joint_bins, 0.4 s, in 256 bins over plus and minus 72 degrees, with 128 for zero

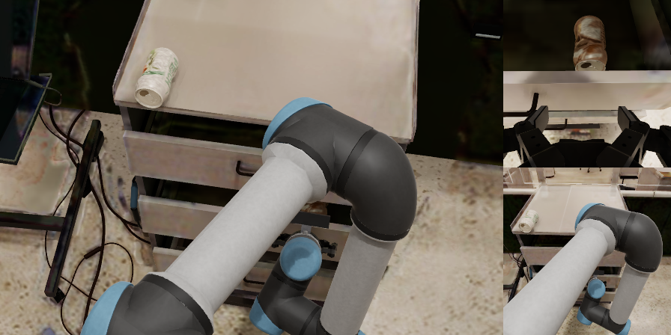R joints -208 3 103 -231 -75 -20, 567 -78 407, 61 -3 -79, -6 -100 -1, 82. Camera -247 -56 1764, 59 7 -80, 12 -99 0

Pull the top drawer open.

130 116 150 112 132 180 173
